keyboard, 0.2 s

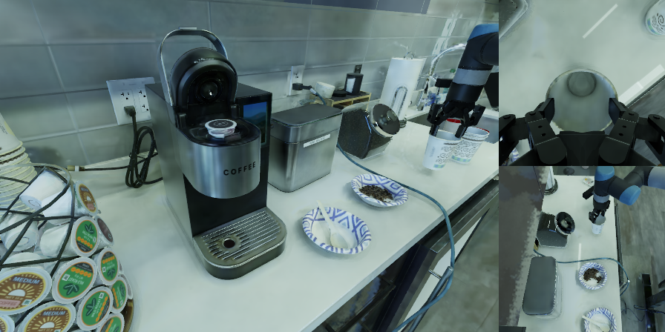R 637 283 729, 0 100 -1, 99 0 -16, 65. Camera 435, 0 49 87, 100 -1 0

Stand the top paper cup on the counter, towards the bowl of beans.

> a2 f3 s4
